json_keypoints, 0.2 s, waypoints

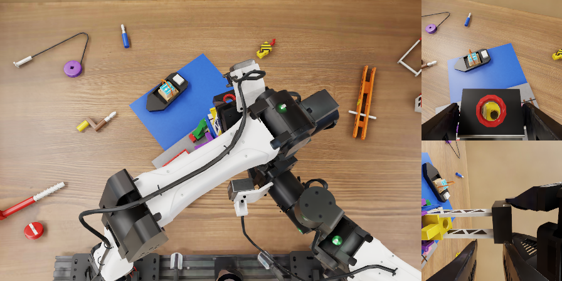R 234 -47 228, 82 57 -9, 20 -12 97, 24. L 316 -15 253, 67 37 -64, 41 -91 -10, 54. Camera 29 21 890, 31 1 -95, -1 -100 -1
{"right": {"points": [135.7, -115.4, 238.8, 229.3, -44.2, 206.3, 238.0, -49.6, 248.8]}, "left": {"points": [235.9, -59.9, 330.1, 331.5, -48.8, 249.4, 301.1, 18.7, 257.0]}}

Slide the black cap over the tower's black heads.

{"right": {"points": [135.8, -115.4, 239.0, 229.3, -44.3, 206.4, 238.0, -49.5, 248.7]}, "left": {"points": [232.9, -49.9, 329.7, 320.8, -22.2, 251.2, 307.1, 7.9, 253.4]}}
